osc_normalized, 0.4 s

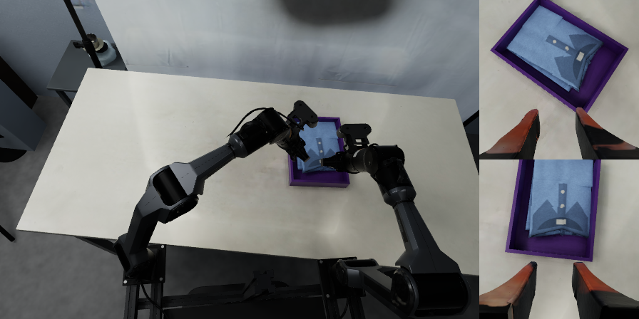R 291 -265 216, 42 4 -90, 11 -99 0, 36. L 345 -126 212, 33 -39 -86, -77 -63 -1, 35. Camera -104 21 952, 46 1 -89, 7 -100 2

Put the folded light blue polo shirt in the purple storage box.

[-0.002, -0.003, 0.002, 0.000, 0.000, 0.000, 0.28, 0.000, 0.000, 0.000, 0.000, 0.000, 0.000, 0.27]
